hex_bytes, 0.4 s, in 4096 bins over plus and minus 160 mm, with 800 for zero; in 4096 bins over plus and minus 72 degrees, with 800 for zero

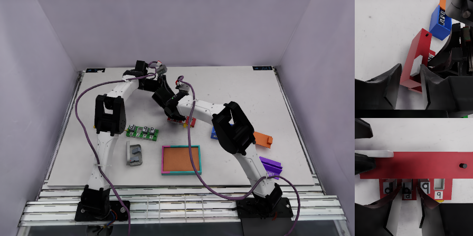R -7 836 590, 19 75 63, 96 -1 -28, 24. L -34 789 660, 98 18 -12, -3 -41 -91, 35. Camera 881, -2 83 56, 100 2 0

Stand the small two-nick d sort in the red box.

7D58526E58087DB7BFBA5800800800800800800959
